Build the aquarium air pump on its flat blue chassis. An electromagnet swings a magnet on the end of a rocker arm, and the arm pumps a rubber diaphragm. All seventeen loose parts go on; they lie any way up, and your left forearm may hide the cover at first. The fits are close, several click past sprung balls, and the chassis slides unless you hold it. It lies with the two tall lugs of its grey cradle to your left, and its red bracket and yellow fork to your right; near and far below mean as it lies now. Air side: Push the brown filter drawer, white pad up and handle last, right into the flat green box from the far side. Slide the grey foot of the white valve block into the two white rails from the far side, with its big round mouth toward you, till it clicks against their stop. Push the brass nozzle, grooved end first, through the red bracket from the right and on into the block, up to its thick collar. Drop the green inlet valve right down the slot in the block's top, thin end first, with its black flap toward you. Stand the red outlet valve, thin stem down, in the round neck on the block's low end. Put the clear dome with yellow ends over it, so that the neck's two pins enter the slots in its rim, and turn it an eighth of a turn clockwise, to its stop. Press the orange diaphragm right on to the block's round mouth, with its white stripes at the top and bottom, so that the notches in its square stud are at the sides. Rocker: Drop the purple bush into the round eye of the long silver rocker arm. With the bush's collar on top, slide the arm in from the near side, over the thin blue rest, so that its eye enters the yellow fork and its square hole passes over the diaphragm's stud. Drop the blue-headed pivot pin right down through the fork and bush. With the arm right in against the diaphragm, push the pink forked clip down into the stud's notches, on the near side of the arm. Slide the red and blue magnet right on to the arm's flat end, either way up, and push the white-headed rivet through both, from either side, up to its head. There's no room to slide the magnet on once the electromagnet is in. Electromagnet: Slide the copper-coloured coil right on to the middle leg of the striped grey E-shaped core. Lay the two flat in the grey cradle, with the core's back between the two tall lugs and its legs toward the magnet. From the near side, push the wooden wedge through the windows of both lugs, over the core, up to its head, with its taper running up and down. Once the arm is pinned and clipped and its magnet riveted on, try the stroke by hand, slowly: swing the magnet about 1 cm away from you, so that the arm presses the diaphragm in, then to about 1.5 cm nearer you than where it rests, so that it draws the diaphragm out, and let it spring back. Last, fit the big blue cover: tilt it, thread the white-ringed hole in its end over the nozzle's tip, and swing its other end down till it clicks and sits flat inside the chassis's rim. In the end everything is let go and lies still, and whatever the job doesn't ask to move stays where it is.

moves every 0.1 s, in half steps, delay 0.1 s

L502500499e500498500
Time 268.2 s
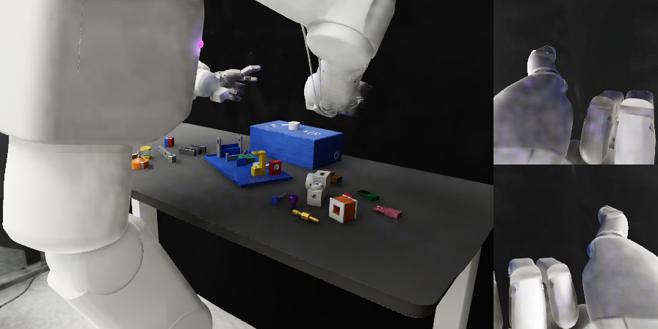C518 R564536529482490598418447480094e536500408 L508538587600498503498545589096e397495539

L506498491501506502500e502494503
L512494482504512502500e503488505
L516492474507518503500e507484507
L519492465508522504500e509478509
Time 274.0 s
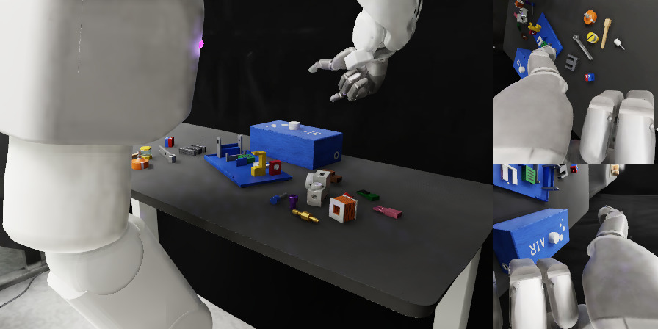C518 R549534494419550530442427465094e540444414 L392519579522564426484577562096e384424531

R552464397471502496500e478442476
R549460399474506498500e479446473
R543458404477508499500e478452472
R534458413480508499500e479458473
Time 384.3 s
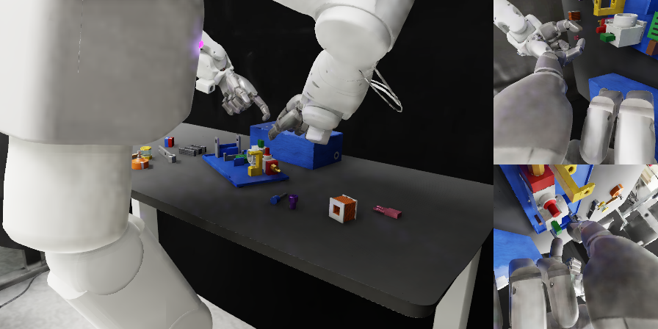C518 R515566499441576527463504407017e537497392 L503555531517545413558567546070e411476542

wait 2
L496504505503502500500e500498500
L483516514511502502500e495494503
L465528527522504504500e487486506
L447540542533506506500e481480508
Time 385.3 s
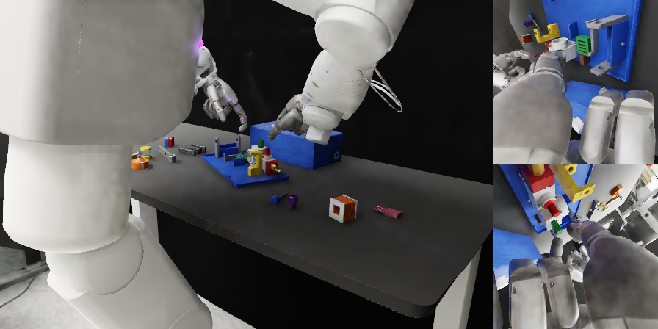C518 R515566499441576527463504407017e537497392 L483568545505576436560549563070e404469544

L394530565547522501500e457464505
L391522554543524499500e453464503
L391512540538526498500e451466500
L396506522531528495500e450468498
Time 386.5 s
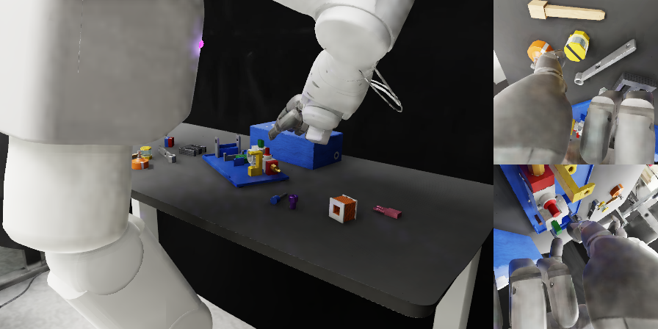C518 R515566499441576527463504407017e537497392 L427574545503599485594503534070e377452543

L489494478498506494500e490498497
L496498491e497500500
hold
hold
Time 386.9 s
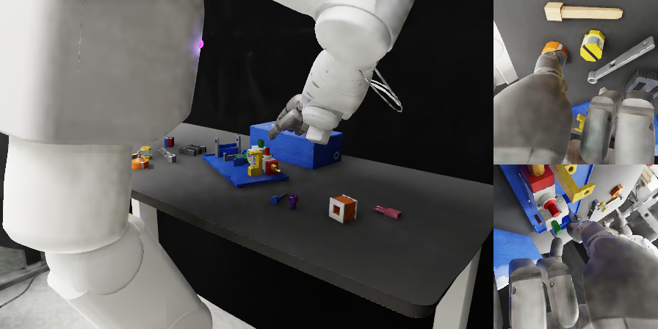C518 R515566499441576527463504407017e537497392 L424573541505599484595500531070e375452542

hold
hold
L502512499500502500475
L503524498500502500475
L499528496500500500492
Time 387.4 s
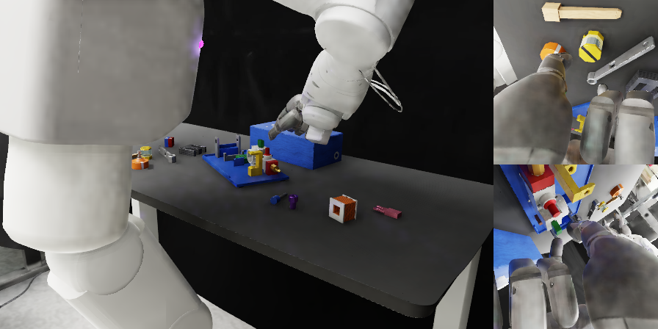C518 R515566499441576527463504407017e537497392 L425574541506599484595499530050e375453542

L499522496
L499522496
L499526496e497526502
L499518496e490520500
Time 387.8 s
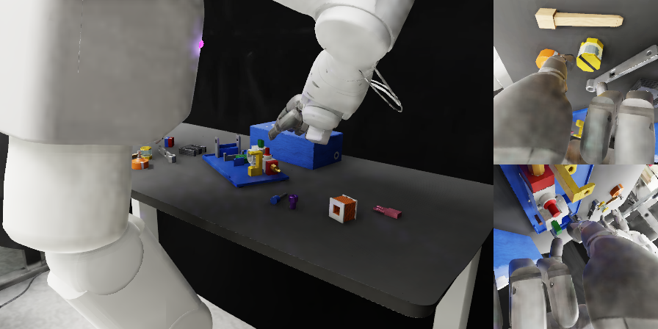C518 R515566499441576527463504407017e537497392 L425580540506599484595499530045e377458544

L496516498
L499520498
L499518496498500501494
L499512496498500501494
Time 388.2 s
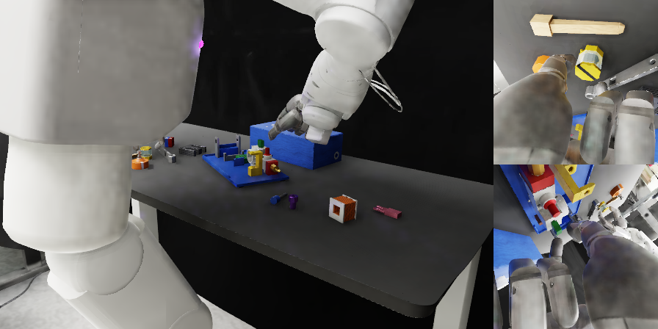C518 R515566499441576527463504407017e537497392 L425583540506599484595499530044e377461544

L499506498
Le486506498
L500502500500500500462e485506496
L497502500500500500462
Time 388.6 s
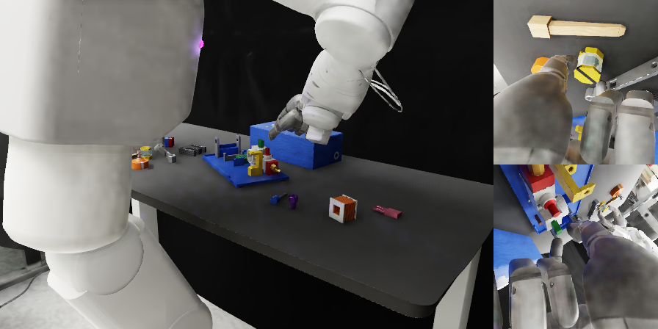C518 R515566499441576527463504407017e537497392 L425584540506598484595499530034e376463544

L498502497500500500475
L499502498500500500475
L497500500500500500475
hold
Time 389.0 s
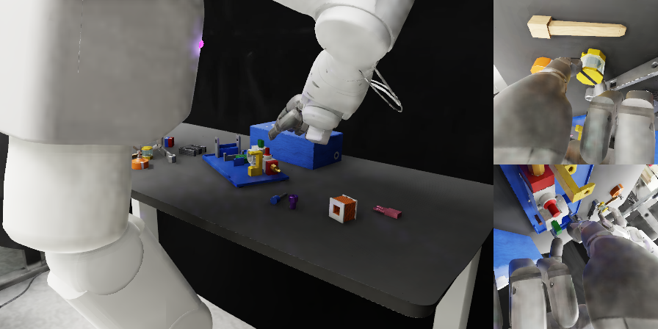C518 R515566499441576527463504407017e537497392 L425585540506598484595499530028e376463544

hold
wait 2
L500490500
L500480500
L504472502
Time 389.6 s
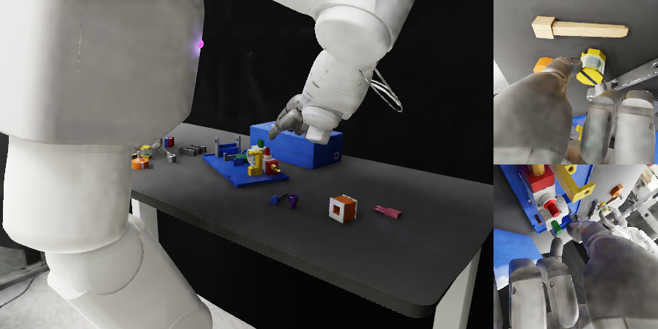C518 R515566499441576527463504407017e537497392 L425583539506598484595500530028e374462543

L501470502
L501470502
L504480502
L504480502
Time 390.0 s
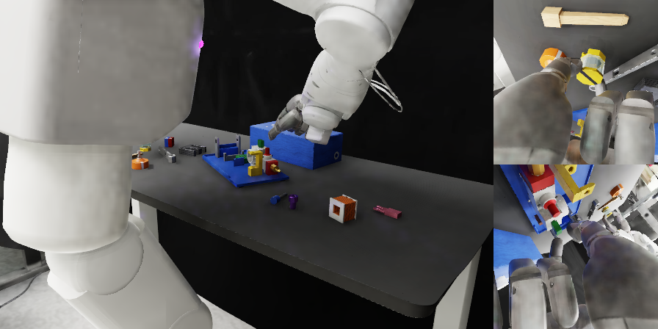C518 R515566499441576527463504407017e537497392 L425578539506598484595500530028e371457542

L501474502
L504484502
L504496502
hold
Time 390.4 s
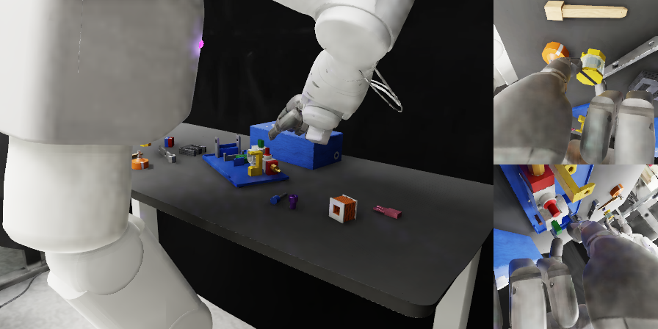C518 R515566499441576527463504407017e537497392 L425574539506598484595499530028e369455541

hold
R498496501500504503500e500500497
R493486505504512512500e498500490
R490476507508524521500e495502479
R495470506508536529500e492502471
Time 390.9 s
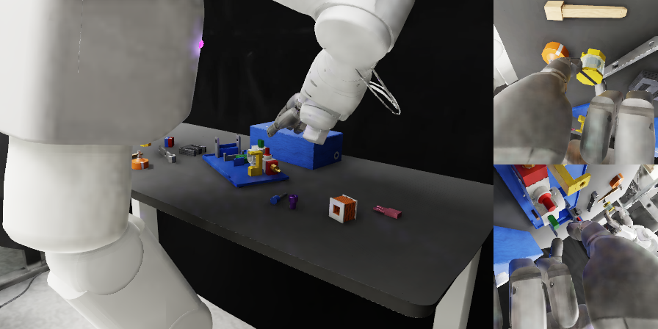C518 R514562501438570536453503412017e536497390 L425574540506598484595499530028e370455541

R501470502505544535500e491500467
R508474494502550540500e489500464
R517482486497556544500e490498461
R519494475491556546500e490494461
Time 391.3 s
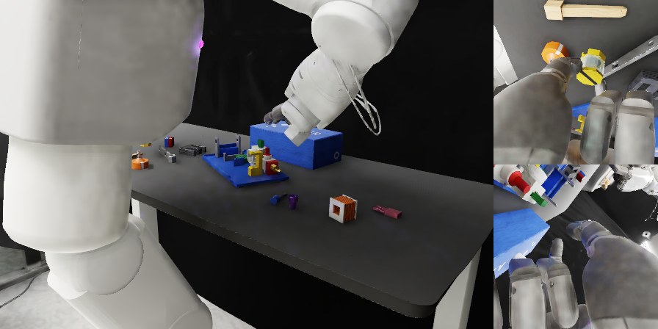C518 R516557500438552559427489432017e534497383 L425574540506598484595499530028e370455541

R519504465487552544500e490492465
R517514461483548539500e491492470
R510518461483540534500e492492474
R503516466487528526500e495494482
